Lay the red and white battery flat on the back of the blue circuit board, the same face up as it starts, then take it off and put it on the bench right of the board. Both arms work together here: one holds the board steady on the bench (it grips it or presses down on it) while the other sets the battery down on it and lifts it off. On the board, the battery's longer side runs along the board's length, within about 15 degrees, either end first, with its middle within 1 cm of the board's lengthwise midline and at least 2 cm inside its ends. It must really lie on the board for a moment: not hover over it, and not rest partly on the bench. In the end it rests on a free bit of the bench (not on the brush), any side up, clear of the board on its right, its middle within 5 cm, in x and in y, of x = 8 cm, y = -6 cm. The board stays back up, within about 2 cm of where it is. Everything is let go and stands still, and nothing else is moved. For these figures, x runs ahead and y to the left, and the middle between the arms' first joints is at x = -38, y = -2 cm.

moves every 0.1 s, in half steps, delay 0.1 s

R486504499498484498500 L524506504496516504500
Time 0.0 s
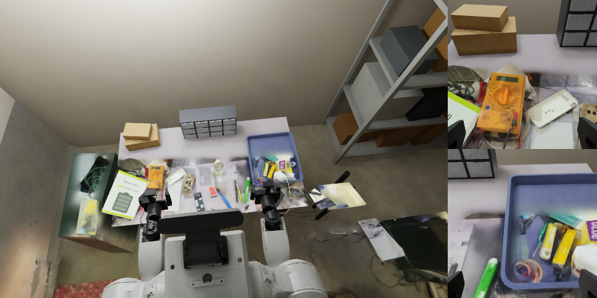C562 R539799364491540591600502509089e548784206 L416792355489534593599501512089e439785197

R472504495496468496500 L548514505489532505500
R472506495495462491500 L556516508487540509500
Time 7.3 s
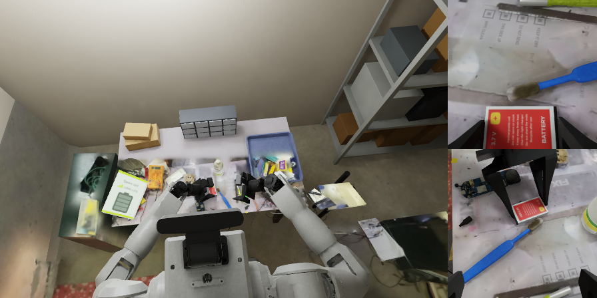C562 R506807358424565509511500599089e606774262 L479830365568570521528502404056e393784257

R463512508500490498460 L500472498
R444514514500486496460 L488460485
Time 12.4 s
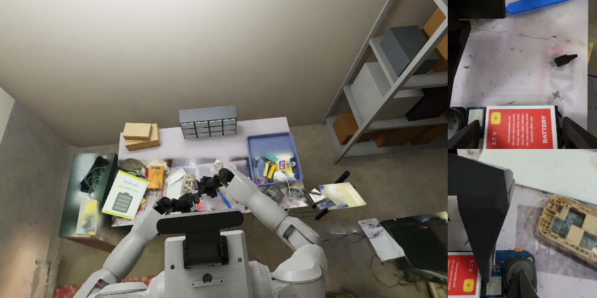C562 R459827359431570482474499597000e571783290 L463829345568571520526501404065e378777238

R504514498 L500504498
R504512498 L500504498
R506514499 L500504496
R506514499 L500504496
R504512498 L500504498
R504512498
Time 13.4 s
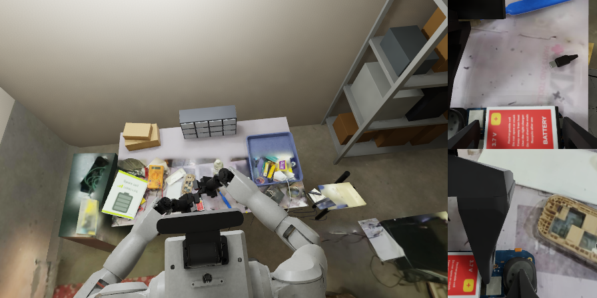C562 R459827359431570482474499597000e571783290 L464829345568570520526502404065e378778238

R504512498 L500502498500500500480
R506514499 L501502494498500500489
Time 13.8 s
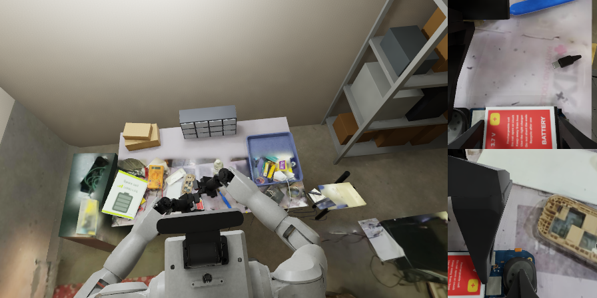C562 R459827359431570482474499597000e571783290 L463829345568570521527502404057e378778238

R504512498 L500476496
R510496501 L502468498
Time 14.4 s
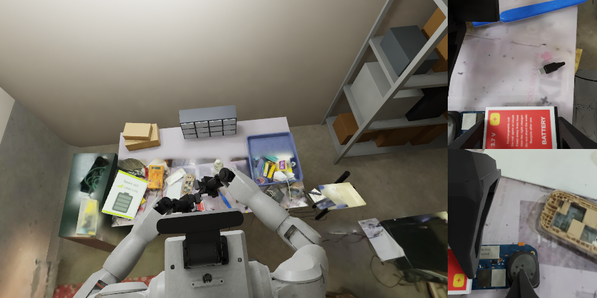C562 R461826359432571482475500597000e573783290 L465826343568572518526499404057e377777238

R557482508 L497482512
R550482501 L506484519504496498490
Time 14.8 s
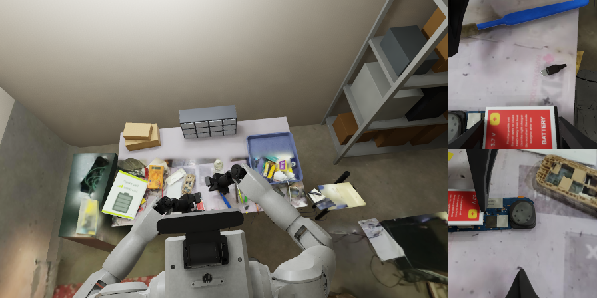C562 R475822362432572483476500597000e583780288 L465824344567572519528500404057e378777238

R557480508 L522492518502494498490
R556480506 L530494523502490498490
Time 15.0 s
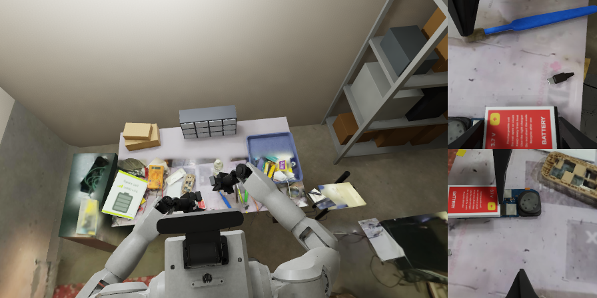C562 R482820362432572483476500597000e587778287 L467824345567571521531500405057e380779238

R560476500 L535496534504484500490
R569474497 L545496535502484500490
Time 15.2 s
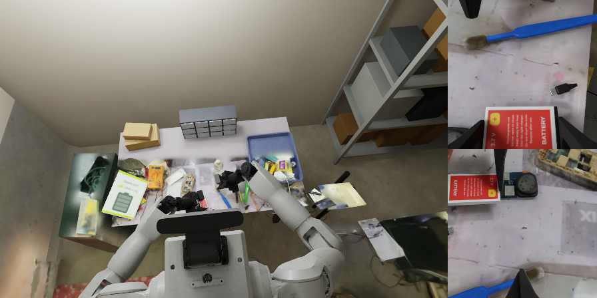C562 R487819363432571483476500597000e590777286 L469825347566571524534500406057e382780238

R556482502 L538492524502490498490
R548482501 L530496523502490498490
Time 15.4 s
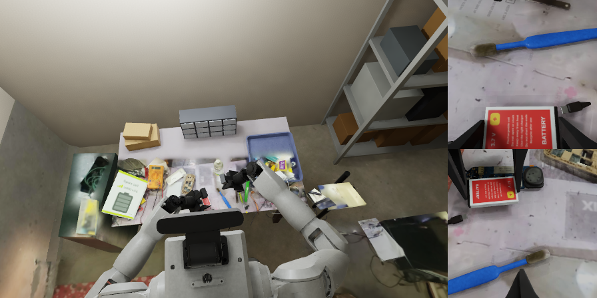C562 R492817363432571483476500597000e594775285 L472825349564572527539500408056e386782239

R540480498 L522506522502490500490
R537480496 L518510520502490500490
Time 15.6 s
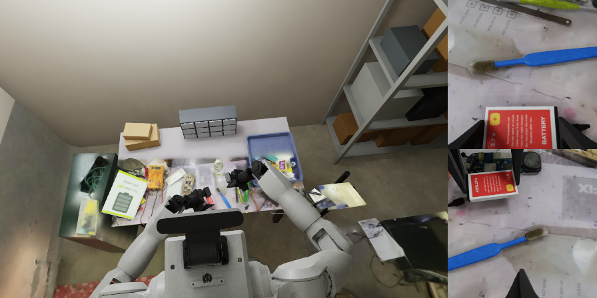C562 R498816364432572483476500597000e598773284 L476825351564571529542500409056e390784239

R538484498 L516506518502492498490
R530482499 L519502514502494498490
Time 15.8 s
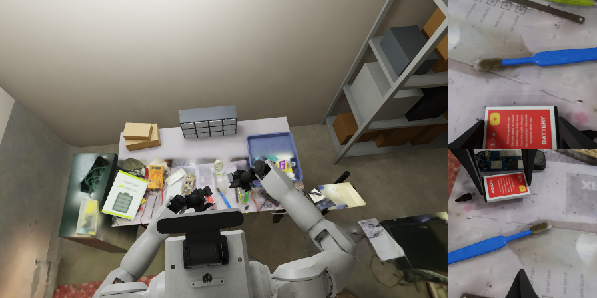C562 R502816364432572483476500597000e600772283 L477827353563571531545500411056e392785240

R522484498 L513502513502494500490
R514486497 L509504511
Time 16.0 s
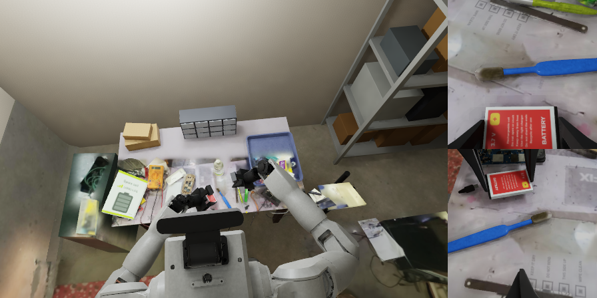C562 R505815364432572483476500597000e602771283 L478827354563571533546500411056e394786240

R510486497 L507500509
R504488496 L505504509502496500490
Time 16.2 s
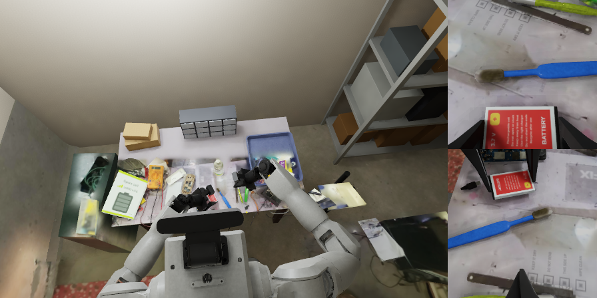C562 R506815364432572483476500597000e603771282 L479827354562571533547500412056e395787240

R500490498 L503508508502494500490
R498490498 L503512506502494500490
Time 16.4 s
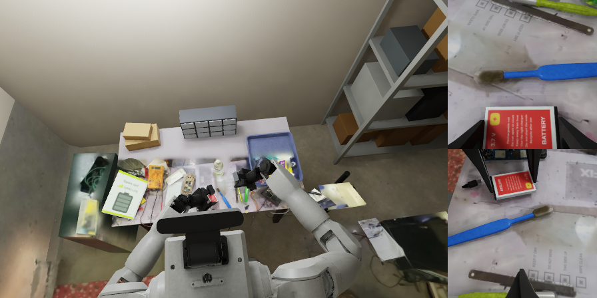C562 R507814364432572483476500597000e603770282 L480828355562571534548500412056e396787240

R498490498 L504512502502494500490
R496488498 L502506504
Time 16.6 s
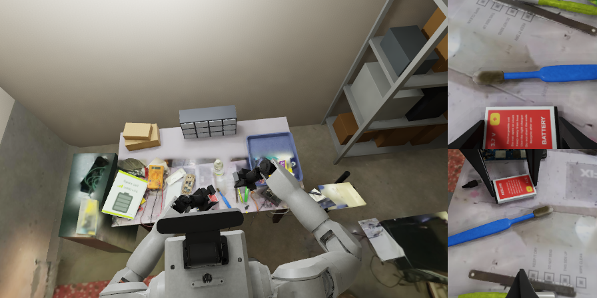C562 R507814364432572483476500597000e603770282 L480829355561571535549501413056e397787239

R498488498
R498492500 L500498504
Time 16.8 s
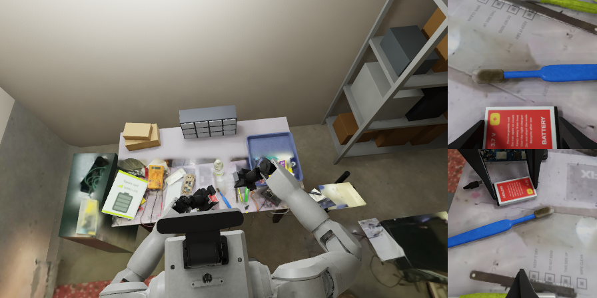C562 R507814364432571483476500597000e603770282 L480830355561571536550501414056e398788239

R500494500 L498498504
L498500504
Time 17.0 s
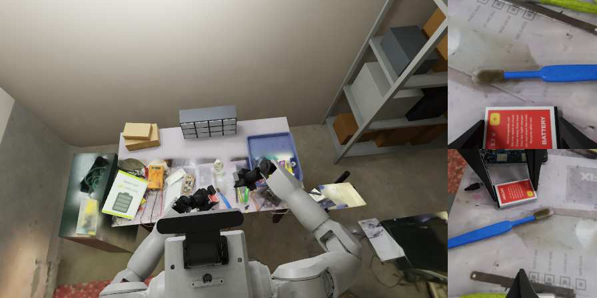C562 R506813364432571483476500597000e603770282 L480830355561571536550501414056e398788239

hold
hold
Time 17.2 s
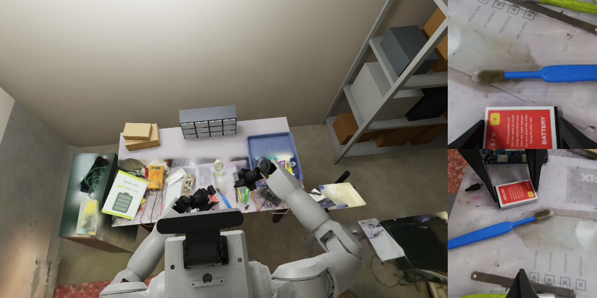C562 R506813363432571483475500597000e603770282 L480830355560571536551501414056e398788239

hold
L500498502500500500514
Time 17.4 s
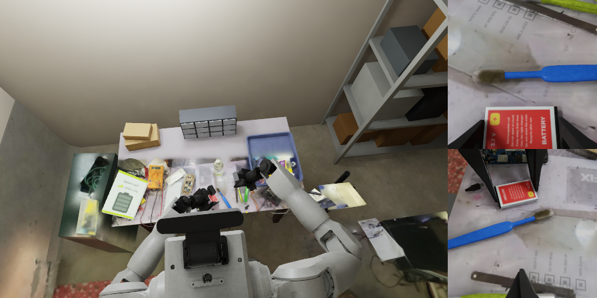C562 R506813363432571483475500597000e603770282 L480830355560571536551501414056e398788239

L500498502500500500509
L498488500500500500506
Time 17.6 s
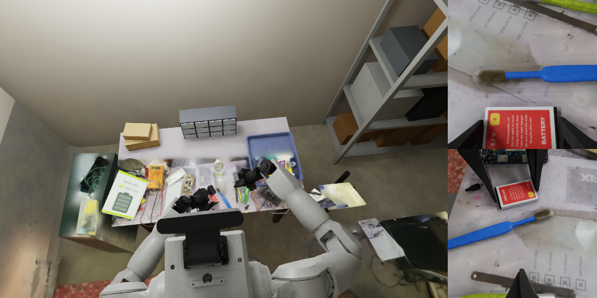C562 R506813363432571483475500597000e603770282 L480830355560571536551501414062e398788239

L496480500
L471446489
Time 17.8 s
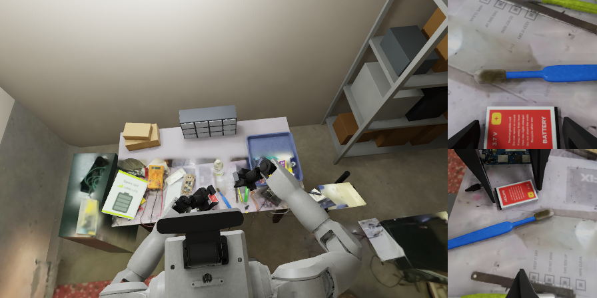C562 R506813363432571483475500597000e603770282 L480829355560571537551501414065e398788239

L448416479
L420410472500502500525
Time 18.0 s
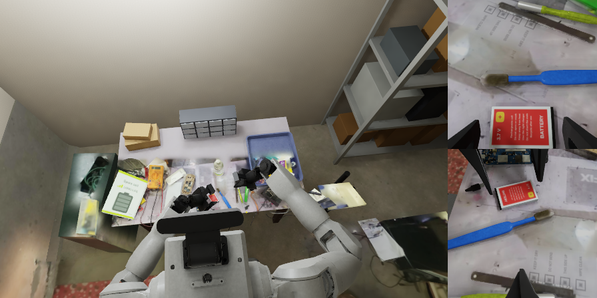C562 R506813363432571483475500597000e603770282 L478823354561570537551501414065e395787238

L411424471500502502525
L411434465498502502515
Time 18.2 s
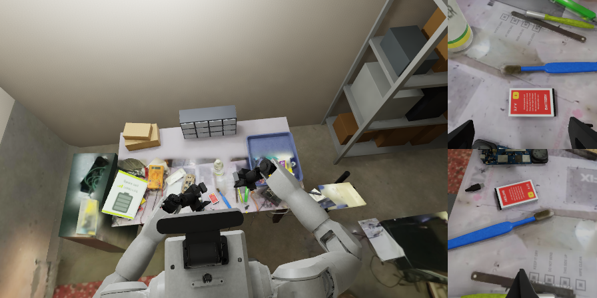C562 R506813363432571483475500597000e603770282 L472815353561570538551502414075e390784236

L411436463
L449464473
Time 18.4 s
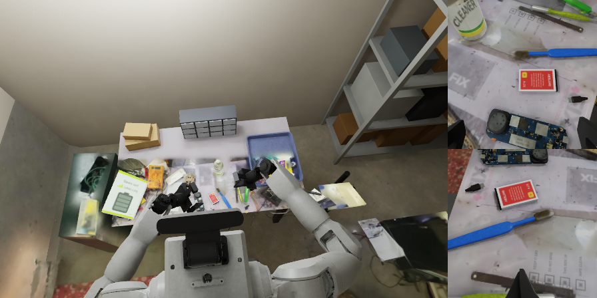C562 R506813363432571483475500597000e603770282 L460806350561570538551502414089e381779232

L484492484
L509506487
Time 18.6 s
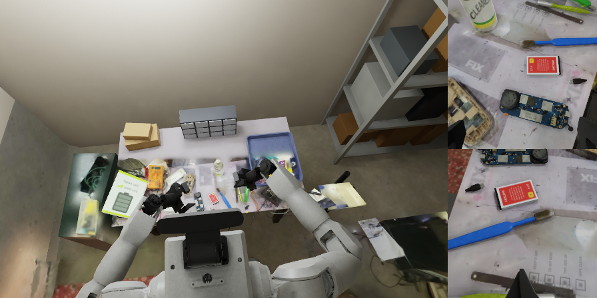C562 R506813363432571483475500597000e603770282 L454803349559571538551503414089e377776230

L511502491
hold
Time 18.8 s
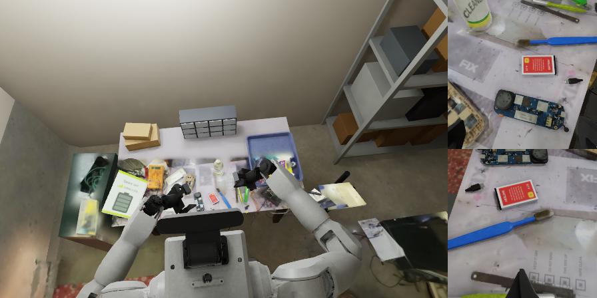C562 R506813363432571483475500597000e603770282 L455804348560571537551502414089e377776230

hold
hold
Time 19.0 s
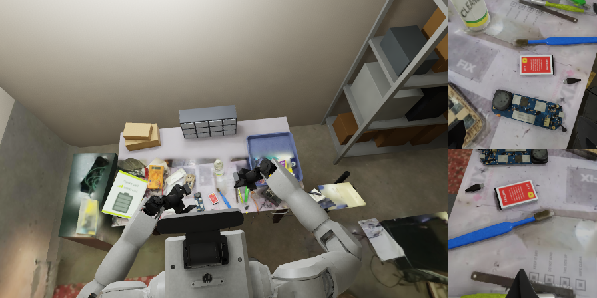C562 R506813363432571483475500597000e603770282 L455804347560571536550501414089e377776230

hold
hold
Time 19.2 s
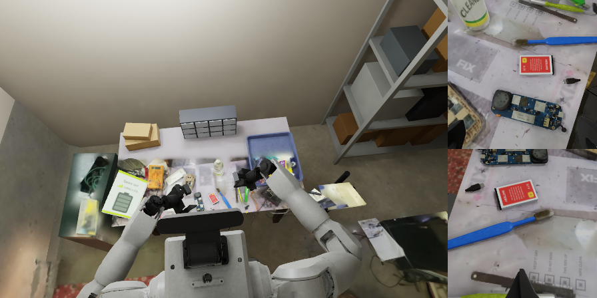C562 R506813363432571483475500597000e603770282 L456804347560571536550501414089e377776230

hold
hold
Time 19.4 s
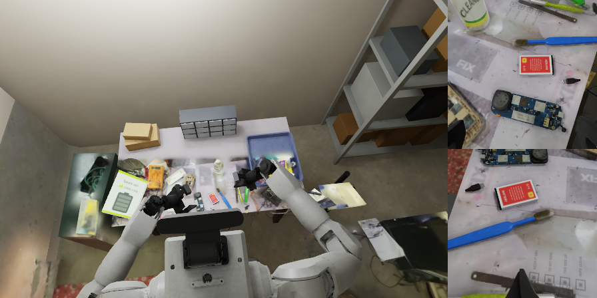C562 R506813363432571483475500597000e603770282 L456804347560571536550501414089e377776230

hold
hold
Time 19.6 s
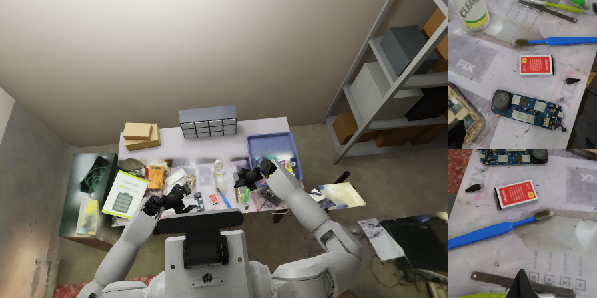C562 R506813363432571483475500597000e603770282 L456804347560571536550501414089e377776230

hold
hold
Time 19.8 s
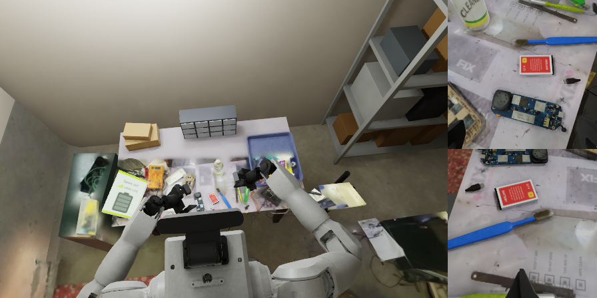C562 R506813363432571483475500597000e603770282 L455804347560571536550501414089e377776230

hold
hold
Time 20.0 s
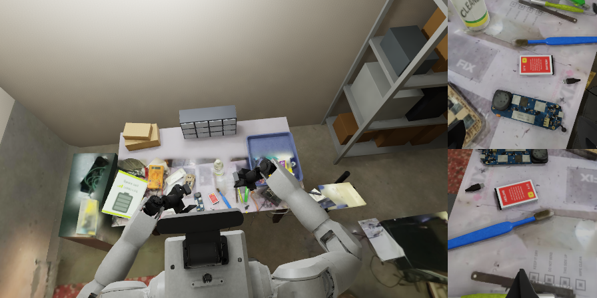C562 R506813363432571483475500597000e603770282 L455804347560571536550501414089e377776230

done
